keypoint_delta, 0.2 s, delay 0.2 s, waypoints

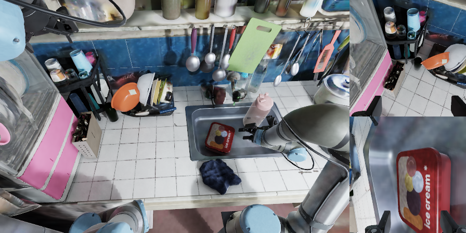R 368 896 593, -75 57 33, 52 82 -23, 65. L -322 242 440, -27 82 51, 88 0 47, 88. Camera 934, -2 77 63, 100 2 0

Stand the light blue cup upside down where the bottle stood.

R523426467510514507509502503 L499499501502502497501502499
